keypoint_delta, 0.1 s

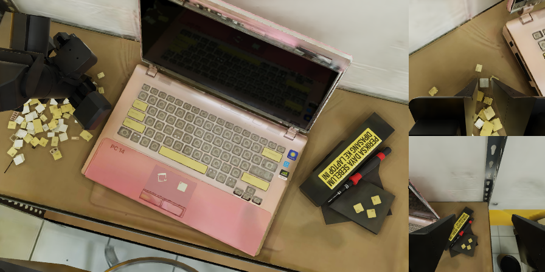R 354 614 145, 18 67 72, 97 1 -25, 85. L -216 859 356, 37 87 34, 67 0 -75, 20. Camera 877, 0 96 28, 100 0 0

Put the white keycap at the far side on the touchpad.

R500500500500500500500500500 L500504500497499503503499497
